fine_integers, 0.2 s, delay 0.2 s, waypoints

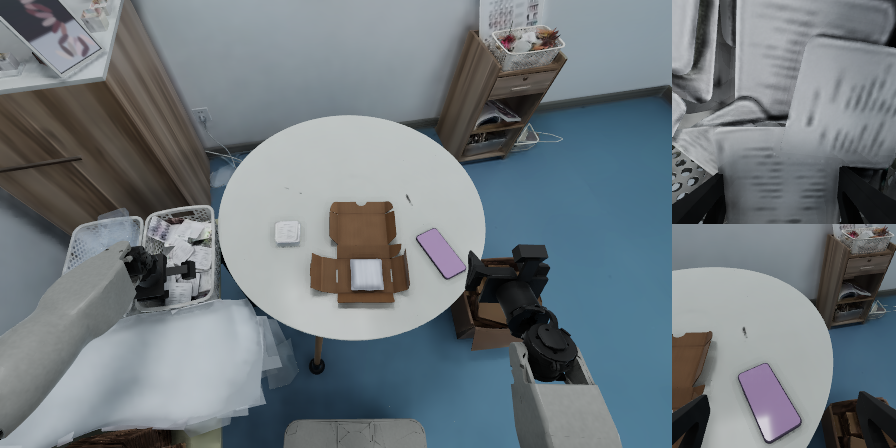R 450 -256 234, 93 -3 -36, -3 -100 0, 89. L 490 524 8, 15 17 -97, -97 -18 -18, 63. Base. Camera 165 60 834, 52 0 -85, -1 -100 0
45036,-25597,23404,25705,-383,17703,8898,48962,52355,813,-22573,18424,-214,6326,0,0,0

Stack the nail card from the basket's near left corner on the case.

45036,-25596,23414,25704,-383,17704,8896,49296,51684,5875,-22639,18350,-188,2226,0,0,-12
